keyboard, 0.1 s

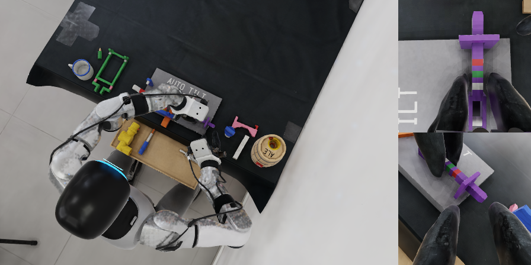R 36 1177 211, 2 45 90, 90 -40 18, 28. L -5 1188 273, 47 85 -23, -44 0 -90, 20. Camera 1220, 0 98 19, 100 0 0

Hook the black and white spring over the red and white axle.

-
